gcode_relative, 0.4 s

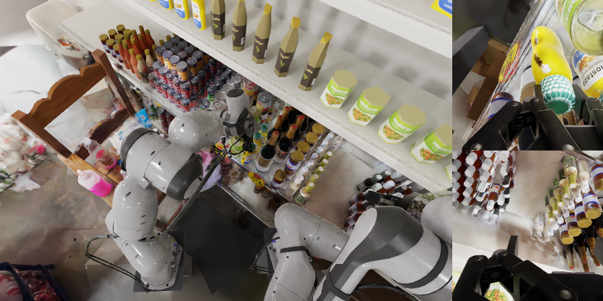R 39 -431 664, 42 -22 -88, 38 93 -5, 89. L 436 -139 266, -16 -26 -95, 96 -25 -9, 39. Camera -127 13 1275, 48 -3 -88, -4 -100 1

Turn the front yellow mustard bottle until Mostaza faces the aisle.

T2 G91 G1 X3.1 Y-3.2 Z-4.5 A-0.6 B0.4 C-6.6 S0.0
